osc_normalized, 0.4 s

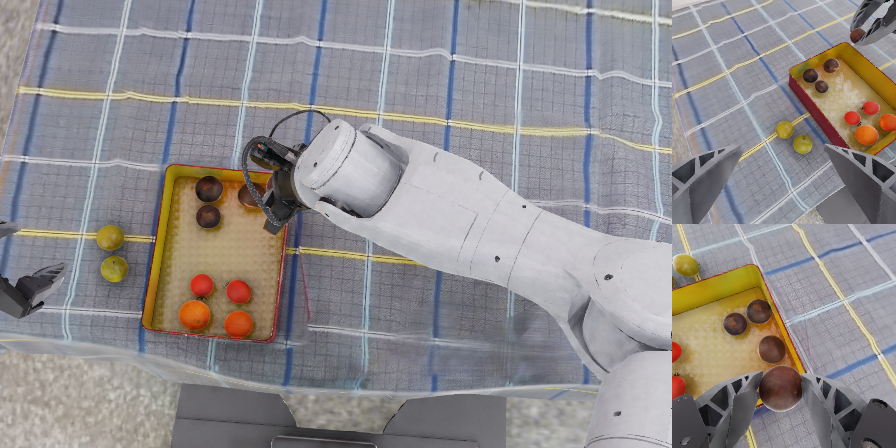R 433 93 90, 20 42 -89, 91 -41 1, 37. L 300 373 171, 49 -30 -82, -53 -85 0, 75. Camera 148 -12 1035, 25 2 -97, 10 -100 0

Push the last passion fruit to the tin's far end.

[-0.088, 0.129, -0.002, -0.019, 0.031, -0.368, 0.18, 0.000, 0.000, 0.000, 0.000, 0.000, 0.000, -0.89]
